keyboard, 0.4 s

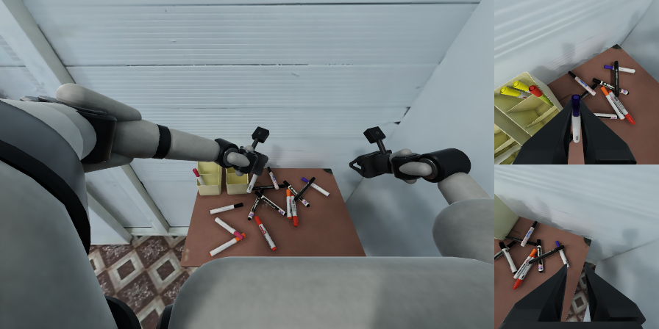R 371 460 449, -23 70 68, 94 0 33, 29. L 43 481 476, 41 71 58, 83 -1 -56, 12. Base. Camera 654, 0 72 70, 100 0 0

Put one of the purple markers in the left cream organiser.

L> a37 r21 w27 i6 q4 l3 x12
